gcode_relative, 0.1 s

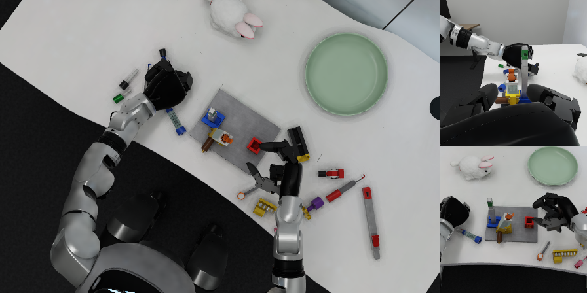R 344 -59 134, 6 98 -19, 100 -7 -4, 37, tips -11 51 135, -12 97 133, -47 33 64. L 416 221 13, 48 43 -77, 67 -74 0, 20, tips 5 67 124, 7 95 130, 44 39 55. Camera 242 -26 1392, 6 4 -100, 50 -87 0

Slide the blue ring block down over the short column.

T1 G91 G1 X-5.4 Y9.7 Z5.2 A6.1 B2.9 C2.4 S35.8
T2 G91 G1 X-1.7 Y0.5 Z8.6 A-0.6 B0.4 C-0.2 S0.0
